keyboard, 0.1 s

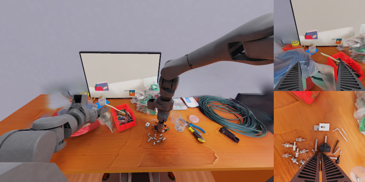R 150 561 477, 0 100 0, 48 0 88, 4. L -227 404 491, 0 48 88, 100 -1 0, 119. Base. Camera 575, 0 50 86, 100 -1 0

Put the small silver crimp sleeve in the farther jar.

R> r3 s1 x4
